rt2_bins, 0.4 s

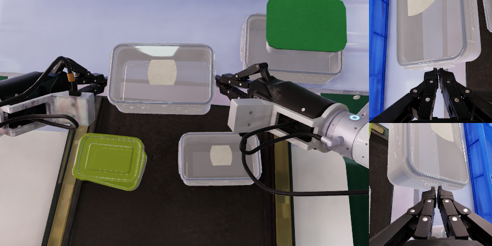R 601 -8 384, 53 68 -51, 69 0 72, 0. L 587 200 371, 61 -52 -60, -72 -4 -69, 0. Camera 228 20 1060, 38 4 -92, 10 -100 0

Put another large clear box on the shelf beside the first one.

0 192 138 117 105 126 103 255 192 136 118 153 127 154 255
